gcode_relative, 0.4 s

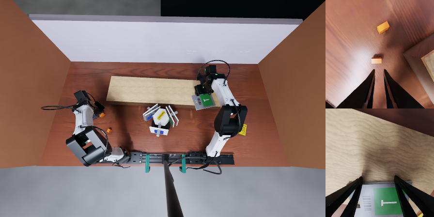R 441 -243 92, 19 4 -98, 23 -97 1, 69. L 283 448 87, 21 19 -96, 79 -61 5, 17. Camera 23 32 896, 34 -1 -94, 1 -100 1

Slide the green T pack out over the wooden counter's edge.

T1 G91 G1 X0.1 Y-0.1 Z-0.1 A0.0 B0.0 C0.0 S69.7
T2 G91 G1 X0.2 Y-0.3 Z-0.4 A-0.2 B0.2 C-0.1 S15.8
